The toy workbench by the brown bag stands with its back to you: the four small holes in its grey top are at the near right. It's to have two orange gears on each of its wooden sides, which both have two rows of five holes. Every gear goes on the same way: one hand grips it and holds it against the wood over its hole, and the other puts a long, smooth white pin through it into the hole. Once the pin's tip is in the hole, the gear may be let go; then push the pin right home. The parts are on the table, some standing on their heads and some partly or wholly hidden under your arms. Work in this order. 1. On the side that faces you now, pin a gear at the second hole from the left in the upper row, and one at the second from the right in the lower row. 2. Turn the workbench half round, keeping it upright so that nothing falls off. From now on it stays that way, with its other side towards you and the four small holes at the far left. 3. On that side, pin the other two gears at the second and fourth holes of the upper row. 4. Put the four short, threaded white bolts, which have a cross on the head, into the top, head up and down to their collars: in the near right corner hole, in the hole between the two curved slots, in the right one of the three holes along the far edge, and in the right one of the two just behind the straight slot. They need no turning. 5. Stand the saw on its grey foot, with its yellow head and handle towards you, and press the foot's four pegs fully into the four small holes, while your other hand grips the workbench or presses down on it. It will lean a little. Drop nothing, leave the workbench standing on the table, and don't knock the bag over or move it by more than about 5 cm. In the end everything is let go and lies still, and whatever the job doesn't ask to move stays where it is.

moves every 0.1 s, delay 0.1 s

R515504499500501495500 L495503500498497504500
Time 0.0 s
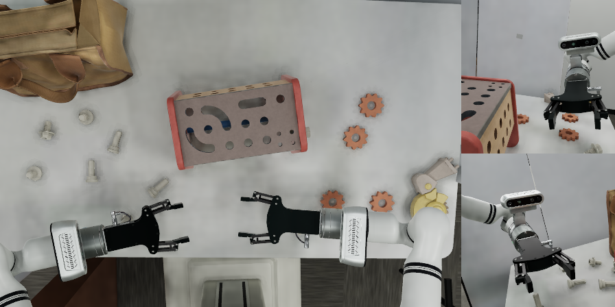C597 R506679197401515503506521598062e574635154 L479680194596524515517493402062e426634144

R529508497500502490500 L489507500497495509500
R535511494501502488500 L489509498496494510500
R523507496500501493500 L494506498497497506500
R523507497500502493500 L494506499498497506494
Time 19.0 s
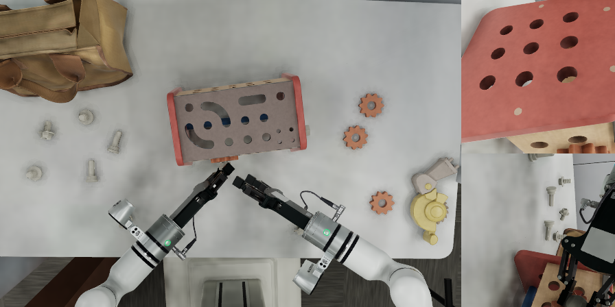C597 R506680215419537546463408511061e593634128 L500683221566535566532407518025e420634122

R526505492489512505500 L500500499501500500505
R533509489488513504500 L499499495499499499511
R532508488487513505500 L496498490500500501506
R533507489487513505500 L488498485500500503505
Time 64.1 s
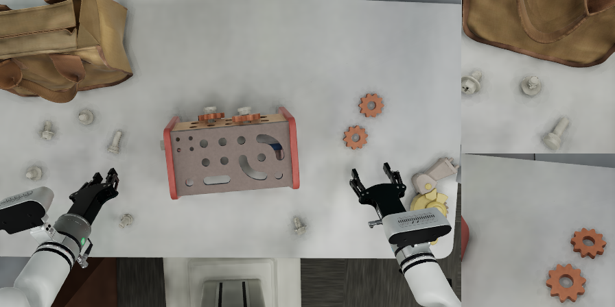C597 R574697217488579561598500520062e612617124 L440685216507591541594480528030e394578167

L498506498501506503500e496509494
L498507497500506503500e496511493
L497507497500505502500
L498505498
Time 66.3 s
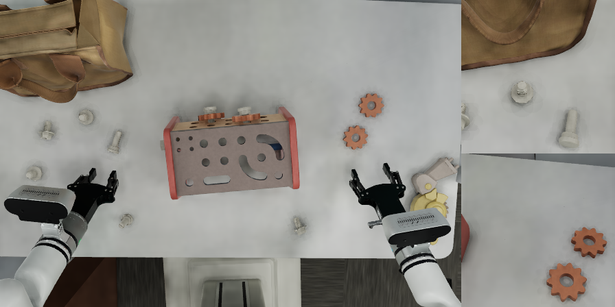C597 R574697217488579561598500520062e611618123 L435695215509590542599495489037e391585162

L497505500500506502500e497509492
L496507498500503501500
L497506499501504502500
L499503500501503501500
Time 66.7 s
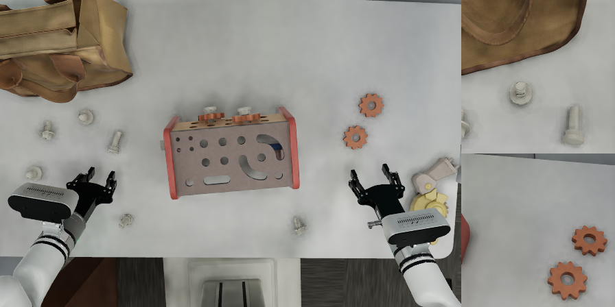C597 R574697217488579560598500520062e611618122 L434697214509590542598499480037e390587160

hold
hold
L498500501
L498500501
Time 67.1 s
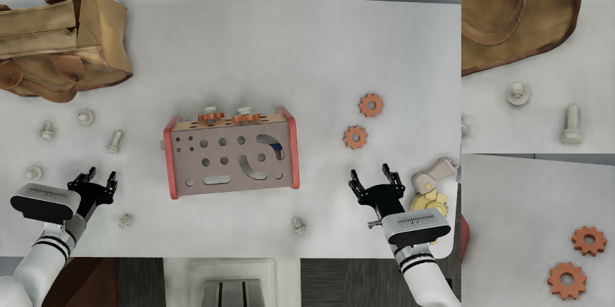C597 R574697217488579560598500520062e610619122 L434698214510590542598499478037e390588160

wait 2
R498505510506500501500 L501510512502504500500
R496511521512500502500 L503519523505508499500
R494509516510500502500 L507515518504506498500
R491508518511500503500 L509514510503504498500
R492511525515500504500e468525493 L506517512503504499500e506520497
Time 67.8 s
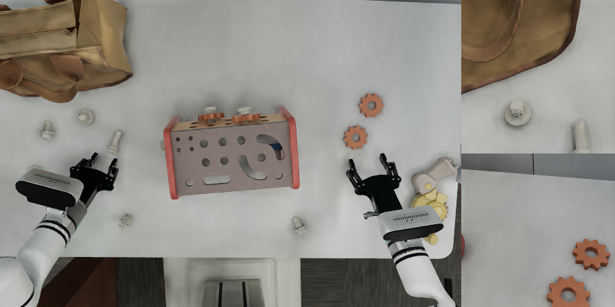C597 R573701223487570570598499519062e604625119 L434704222514588546596501471037e392593161

R491514522513500504500e469523498 L506517508
R489511519511501505500 L506514502
R492509515507500503500 L505511500
R493509511504500502500 L503509500
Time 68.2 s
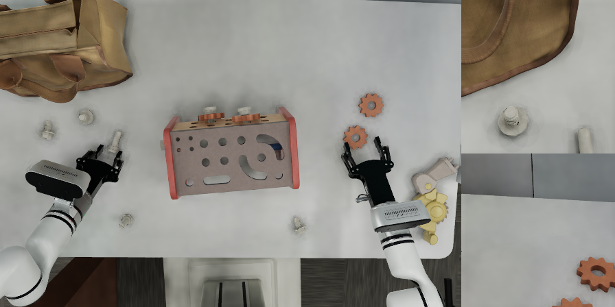C597 R572707231485557581598500519062e594632119 L435710225515587548595501468037e394599160

R494507508 L503505500500500499486
R495505505 L503502500500500499486
R497501504501499500487 L502499500500500500480
R498499503500499499487 L502498500500500500487
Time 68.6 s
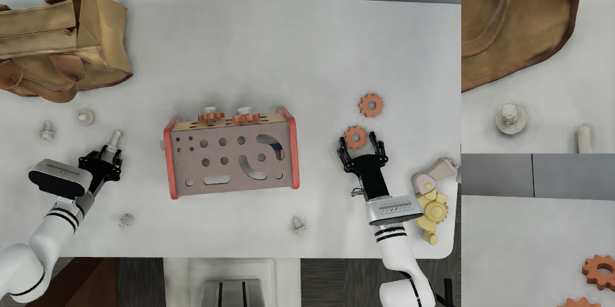C597 R571711233484555582598500518059e592634122 L435712225516587547595500468025e395600160

R498498502500499500483 L502489500500500500488
R499498501501500500490 L500482501500500500488e493490496
R500497501501500500492 L499481503500500500488e493490496
R499498500500500500492 L497491500
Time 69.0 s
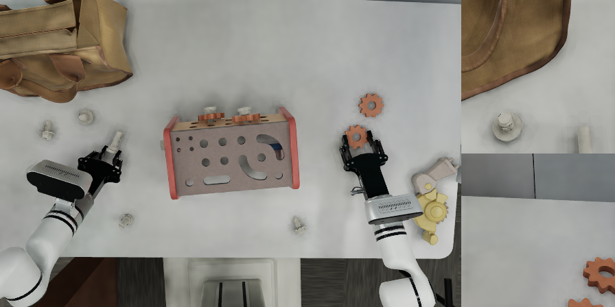C597 R571710234484555582598500519049e592634122 L436707225516587547594500467025e394598160

R499494500500499500492 L498497500
R500492500
R501492500
R501493499
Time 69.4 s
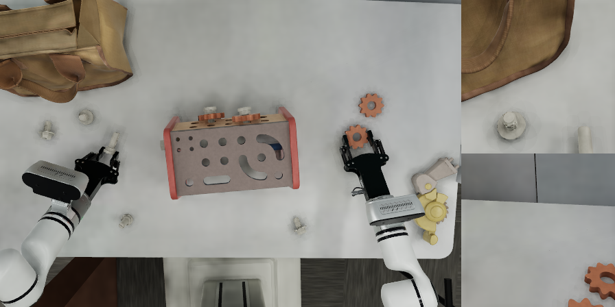C597 R570708234483554582598500519049e593634122 L435706224516587547595500468025e393597159

R502494499
R503494500
R502493500
R502493500
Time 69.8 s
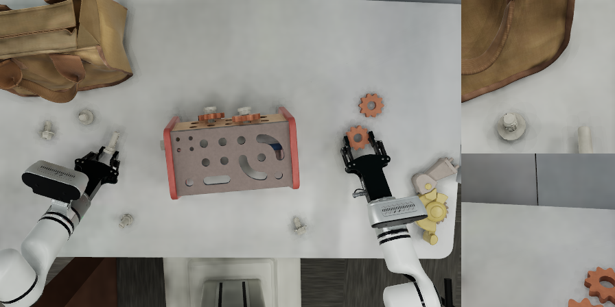C597 R570706234483555582598500520049e594633121 L435705225516587547595500468025e393597159

R502497500
R502499500e497502498
Re496502498
hold
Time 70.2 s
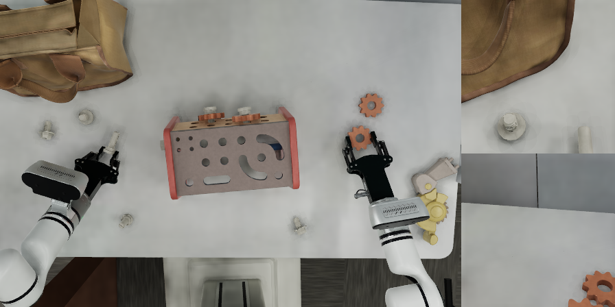C597 R571704234484555582598499520049e594633120 L435705225516587547595500468025e393597159

hold
hold
hold
hold
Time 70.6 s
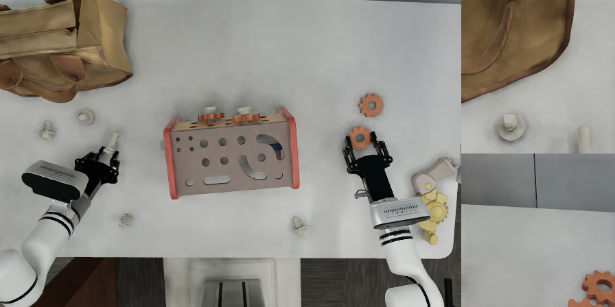C597 R571704234484555582598500520049e594633120 L435705225516587547595500468025e393597159

hold
R494497492504495495490 L508497492499498496490
R488494484508489491490 L516494484498496491490
R486494479509487490490 L518493480497496490490
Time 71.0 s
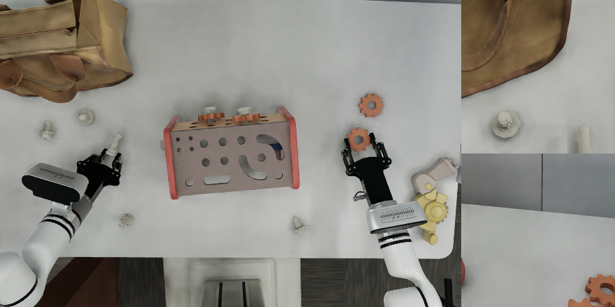C597 R568703232481552584597495525049e594632118 L438704222519586547595495470025e392597158

R491493480510487489490 L517493480497496490490
R490495478510487489490 L519493480498496490490
R490494479510487489490 L518494479498496490490
R489494479509487489490 L518494479497496490490
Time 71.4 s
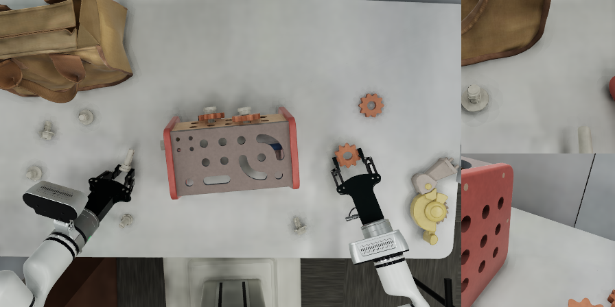C597 R562700223472543586588475541049e596630113 L446701214529585545595480476025e389597151

R488494479509487489490 L518493480497495490490
R488494478510487489490e512491501 L518492480497495490490
R488494478510486490490e514491504 L519494479497496490490
R492492482509488491490 L520493480498496490490
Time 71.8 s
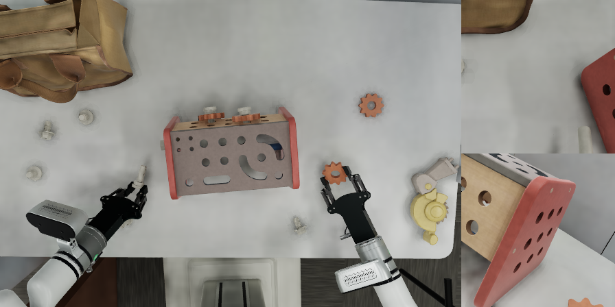C597 R556698214461535585573456552049e599627111 L454698206538582544592465484025e387599144

R487493480510486489490 L520493480498496490490
R485494480509486489490 L521493479497496489490
R486494482509487489490 L521493480497496489490
R481493485510487490490e510495509 L521492480497495489490
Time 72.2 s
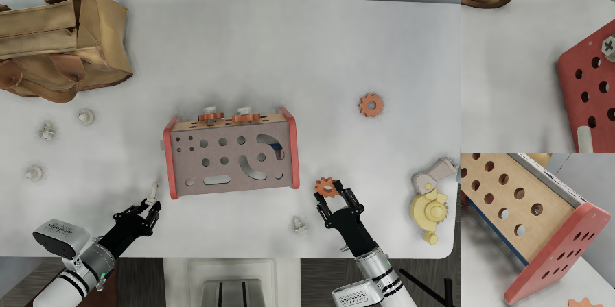C597 R550694207450530581554438557048e602625111 L462695198547577543587452491025e386601136

R478495487510487490490e511495513 L521492480497495490490
R479492495510487490490 L521493482498496490490
R474493496509487489490 L522492484498496489490
R469493497509486489490 L521492486497496489490
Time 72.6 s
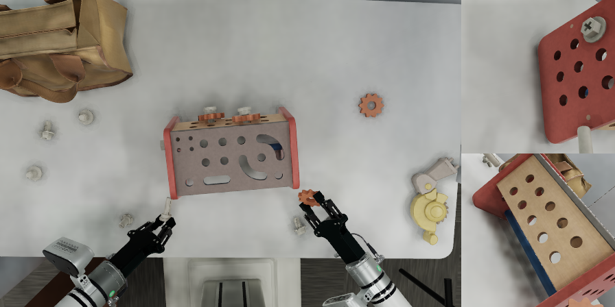C597 R541692202439527575532423555048e604624115 L470691190555571544580439498025e387604127

R468494497510486490490 L522492487497496489490
R468494498510487490490 L522492491497495489490
R466494498509487490490e506499521 L522492493497495489490
R466493499510486490490e507498525 L522492497498496489490
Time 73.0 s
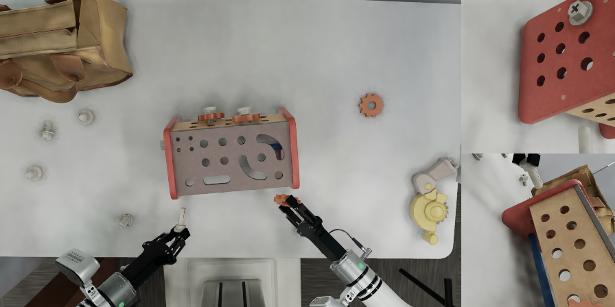C597 R527689201430528565509412547048e605624119 L478688186562564545569428506025e389607122

R471494502509487489490 L521493500497496489490
R469494499510486489490 L521492503497495489490
R468494497510486489490 L522492504498496490490
R468495498510487489490 L522492504498496490490
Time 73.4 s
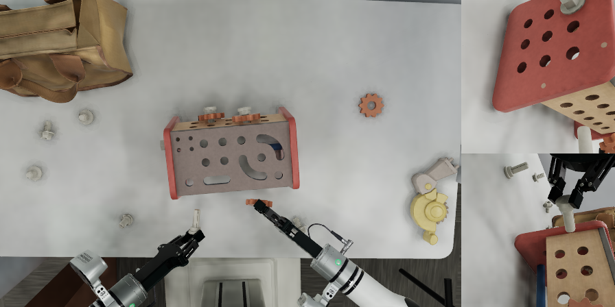C597 R513686200422530555487407533048e606624128 L486685186568556547557419513025e392610121

R469495498509487490490e500498528 L520493503498496491490
R481497499505492494490e501497524 L513495502498498494490
R486497502504494496490 L510498501499499496490
R486500501504494494490 L510499503
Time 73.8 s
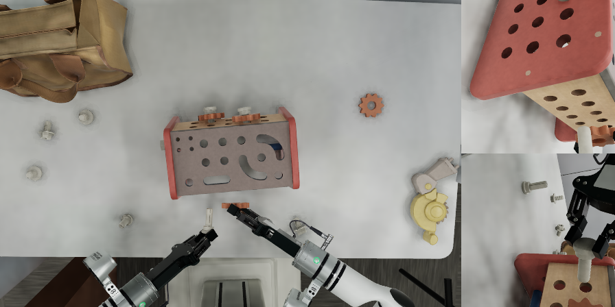C597 R503684200418534547472406520048e606624137 L492683188571550549548414517025e394614121

R483497501505494495490 L511499502499500498490
R487497501504495497490 L508499502
R489497503502497499490e497499514 L509497502
R489497503 L511496501
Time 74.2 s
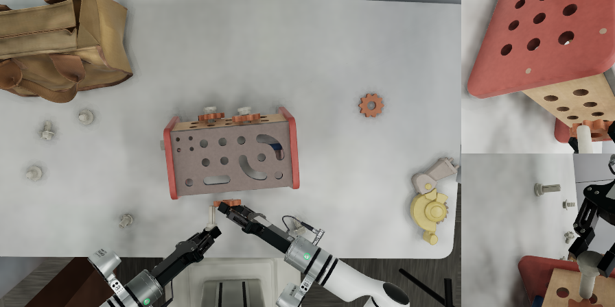C597 R498684201418538543464407513048e605624142 L494684189571550549547414519025e396616121

R491498503 L511495501
R493500502 L508496501
R496502503 L505499501
R495501504500499499490 L505499502
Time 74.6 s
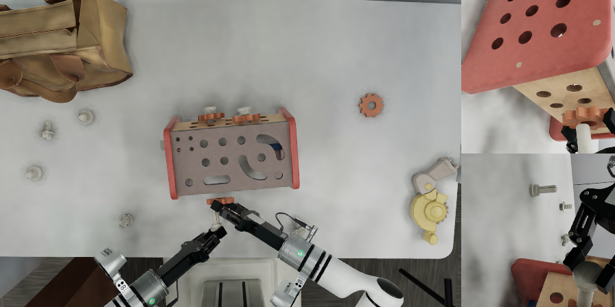C597 R495684202417537542465407512048e603624145 L496683189572549549546413519025e397618121

R495501505 L505499502
R497500503 L504499501
L503500500
L502499501
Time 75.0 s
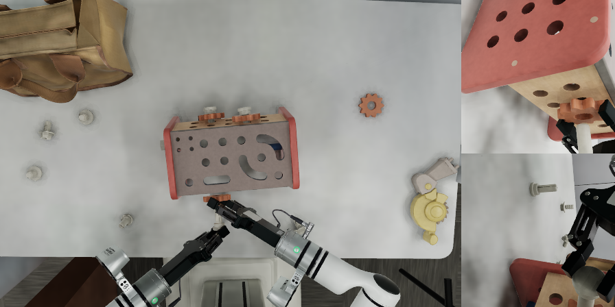C597 R494684203417537542464407512048e602624147 L498682189572549549546413518025e398618122

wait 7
R500501502501500500490 L500501501
R501501505 L499501503501501499490
R500500506502500500490 L499502504
R499500505 L498502505501501501490
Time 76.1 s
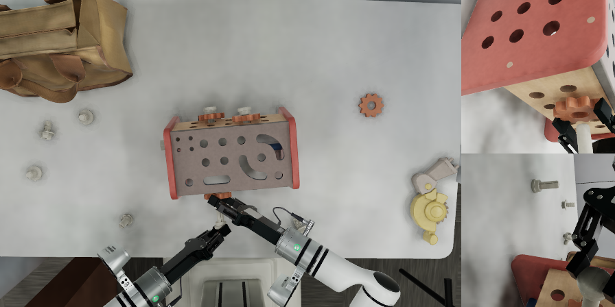C597 R494684205417537542464407511048e602624147 L498682191573547549545413517025e398619123

R499500502 L499502505
L498502506
L498502504
L498502504
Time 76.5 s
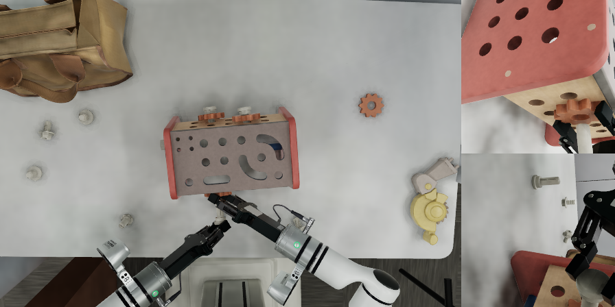C597 R494685206417537543464407510048e601624148 L498683192573548548546413516025e397619126

L498502505500500500490
L498501505
L498502505
L498503505
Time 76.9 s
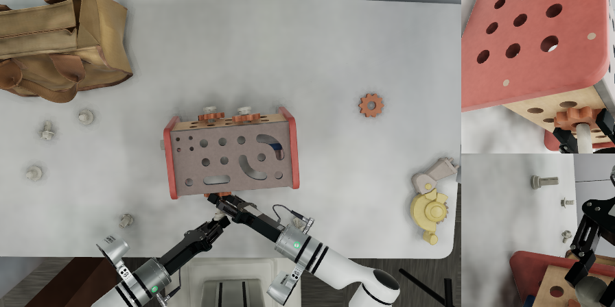C597 R494684206417537543464407510048e601624148 L498683194573547549546413516025e397619128

L498502504
L499501502
hold
L498502500
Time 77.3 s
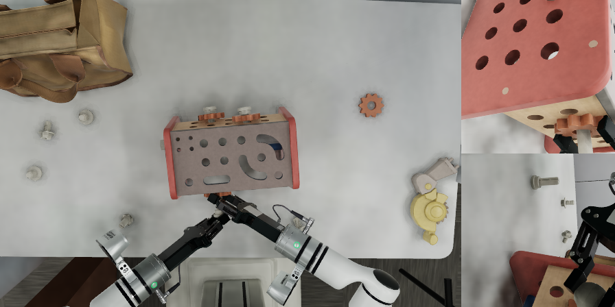C597 R494684206417537543464407510048e601624148 L498683196574547549546413516025e397618130

L498502499
L499501499
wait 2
L499501502
L498501504
L499500503
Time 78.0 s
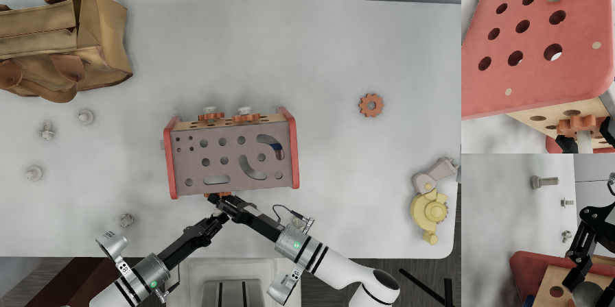C597 R494684206417537543464407510048e601624148 L497684196573548548546413516025e397618130

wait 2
L501501502
L500501502
L499501501
L499501501
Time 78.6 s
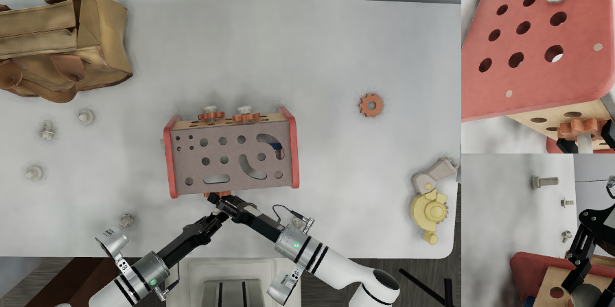C597 R494684206417537543464407510048e601624148 L497684197573548548546413516025e397618131

L498500501
L499499501
L500499502
L501499502
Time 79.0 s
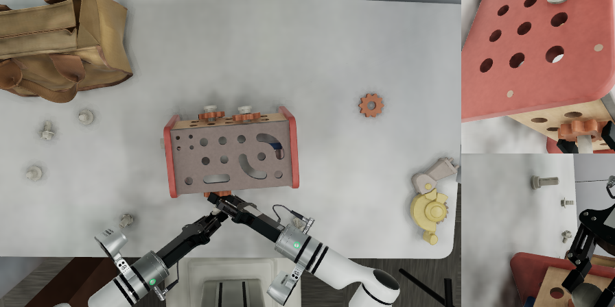C597 R494684206417537543464407510048e601624148 L497684197573548548546413516025e397618131

L502500502
L501501502
L500502501
L499501502
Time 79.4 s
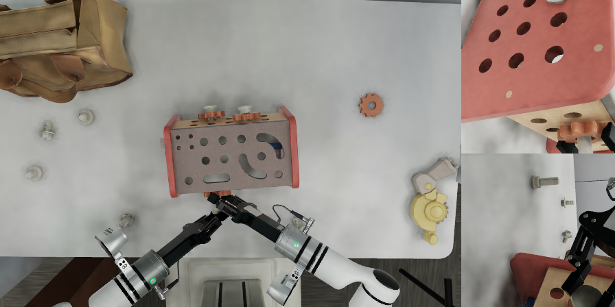C597 R494684206417537543464407510048e601624148 L497684197573548548546413516025e397618132

L500501503
L499501504
L499501505
L499501503
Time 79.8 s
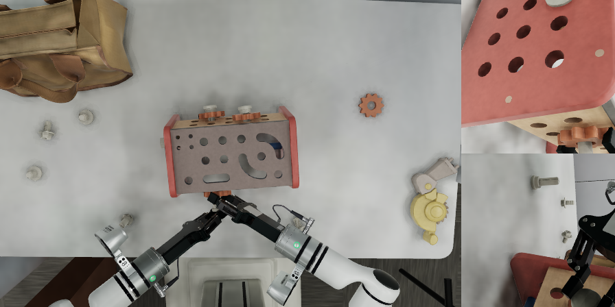C597 R494684206417537543464407510048e601624148 L497684199573547549546413516025e397618133

hold
hold
hold
R500500500500500500514
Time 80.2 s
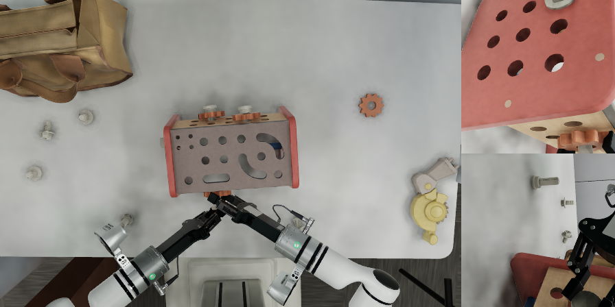C597 R494684206417537543464407510048e601624148 L497684199573547549546413516025e397618134

hold
hold
R500500500500500500491
R500500500500500500490
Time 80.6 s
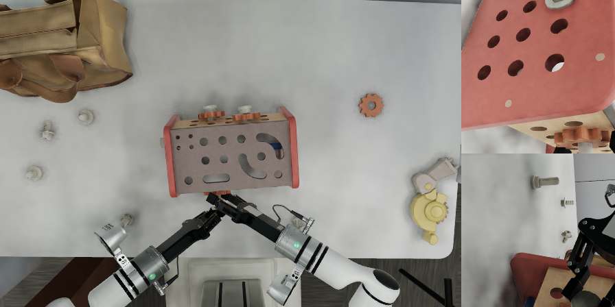C597 R494684206417537543464407510059e601624148 L497684199573547549546413516025e397618134

R500500500500500500494
hold
hold
hold
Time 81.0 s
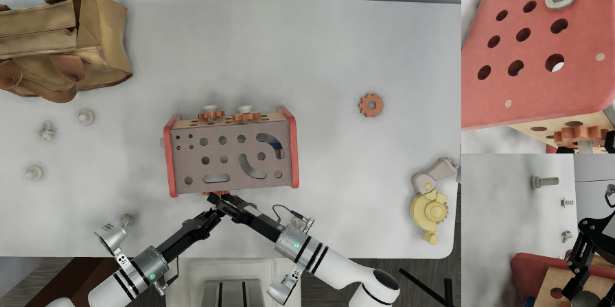C597 R494684206417537543464407510052e601624148 L497684199573547549546413516025e397618134

R500500500500500500510
R500500500500500500510
R500500500500500500507
hold
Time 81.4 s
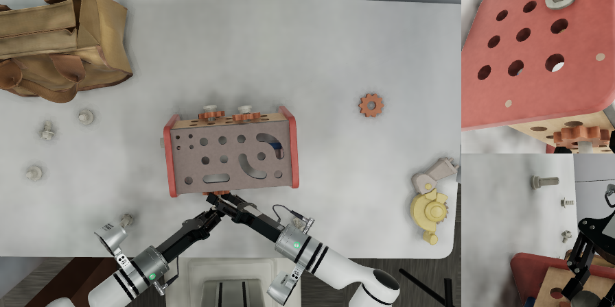C597 R494684206417537543464407510061e602624148 L497684199573547549546413516025e397618134

hold
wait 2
R509496494 L500500501
R517493490 L500500502
R517497492
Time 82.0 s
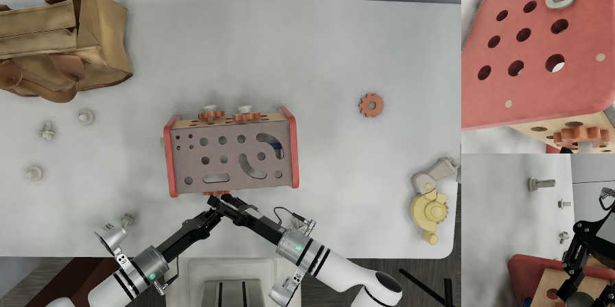C597 R495683204417536542465407510062e603623147 L497684199573548548546413516025e397618134

R515498493 L500500502
R513496492 L500500503
R513498493 L500500503
R511498495 L500500502
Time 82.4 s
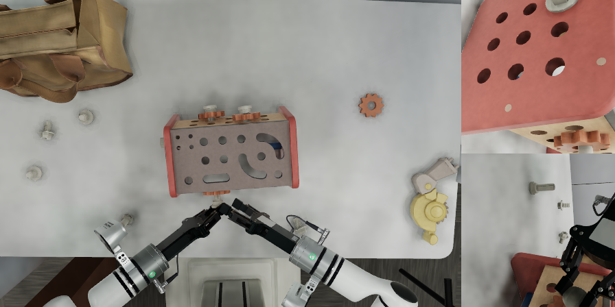C597 R501681202417536543465407510062e607620144 L497684200573548548546413516025e397618135

R508498496
R505500497 L500500503
R502501498 L500501506
L500501505
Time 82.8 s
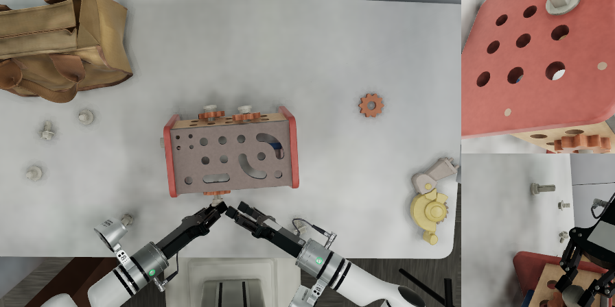C597 R503680200417536543464407510062e609619142 L497684201573548549546413516025e397618136

L500501504
L500501505
L500501505
L500500502
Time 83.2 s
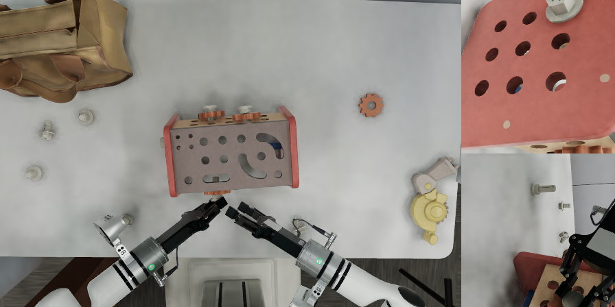C597 R503680200417537543464407510062e609619142 L497685204573547549546413516025e397617138

hold
hold
hold
R509502501496506504500 L499500501500500500514
R518504502492512508500 L500500501500500500506
